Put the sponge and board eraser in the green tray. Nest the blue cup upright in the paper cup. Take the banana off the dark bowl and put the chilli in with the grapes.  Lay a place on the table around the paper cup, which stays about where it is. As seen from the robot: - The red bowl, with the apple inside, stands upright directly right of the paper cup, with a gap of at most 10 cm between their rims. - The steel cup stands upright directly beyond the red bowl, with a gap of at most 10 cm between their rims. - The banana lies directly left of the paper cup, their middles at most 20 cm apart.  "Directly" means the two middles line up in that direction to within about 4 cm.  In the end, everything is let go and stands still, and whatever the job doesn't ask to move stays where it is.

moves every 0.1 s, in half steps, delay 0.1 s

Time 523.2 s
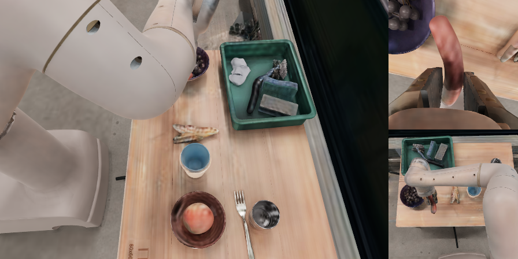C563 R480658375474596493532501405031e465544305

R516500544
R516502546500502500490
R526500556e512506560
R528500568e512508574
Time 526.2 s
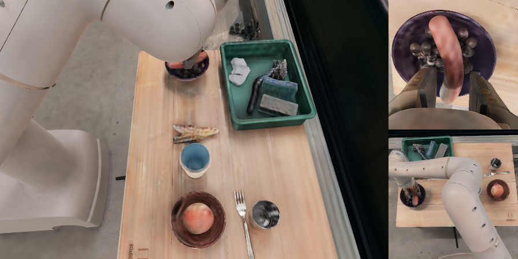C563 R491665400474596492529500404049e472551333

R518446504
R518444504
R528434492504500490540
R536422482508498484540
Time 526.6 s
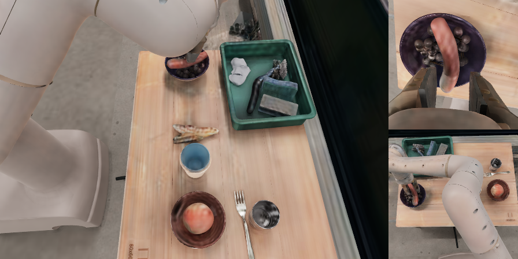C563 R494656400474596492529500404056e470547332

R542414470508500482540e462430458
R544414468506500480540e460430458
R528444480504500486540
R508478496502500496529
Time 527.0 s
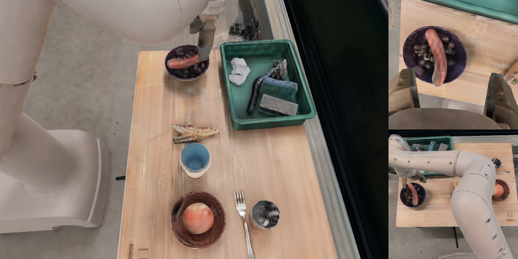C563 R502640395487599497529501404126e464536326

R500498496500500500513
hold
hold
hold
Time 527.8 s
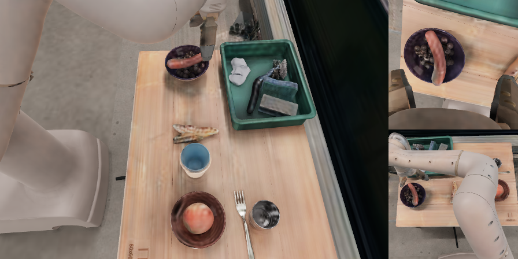C563 R502640395487599497529501404139e463535324

hold
hold
hold
hold
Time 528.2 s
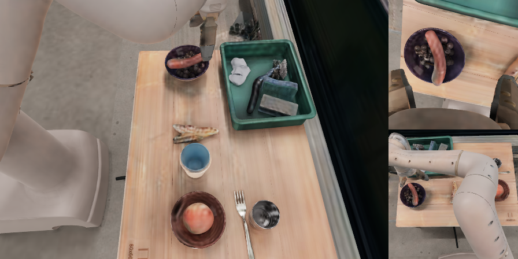C563 R502640395487599497529501404139e463535324

hold
hold
hold
hold
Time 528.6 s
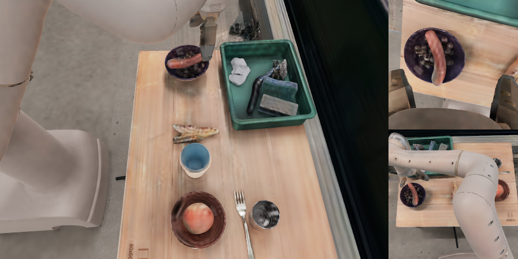C563 R502640395487599497529501404139e463535324

done
